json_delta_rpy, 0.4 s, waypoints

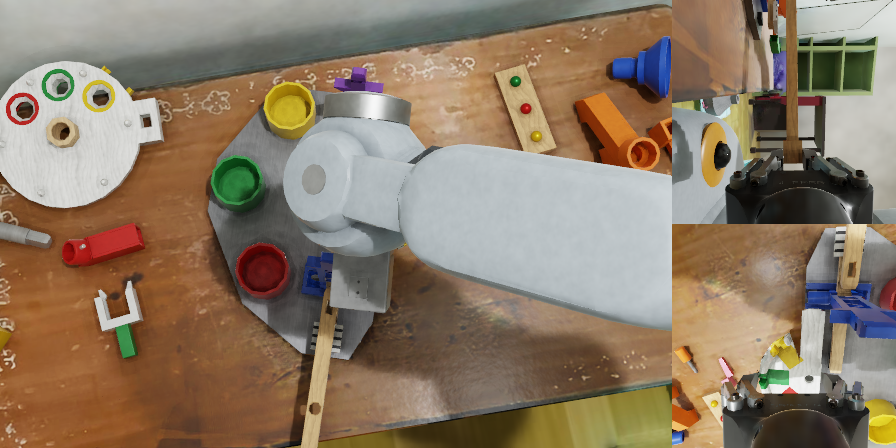R 522 -58 70, 24 -17 -96, 14 98 -14, 75. L 203 49 58, 12 -99 -1, 1 -1 100, 22. Camera 308 -7 864, 23 2 -97, 0 -100 -2

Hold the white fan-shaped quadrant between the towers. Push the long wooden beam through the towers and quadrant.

{"right": {"position": {"x": 1.0, "y": 11.0, "z": 0.6}, "rotation": {"roll": 0.0, "pitch": 0.2, "yaw": 0.2}, "grip": 0.34}, "left": {"position": {"x": 4.1, "y": -0.1, "z": 1.7}, "rotation": {"roll": -0.2, "pitch": 0.0, "yaw": 0.1}, "grip": 0.00}}
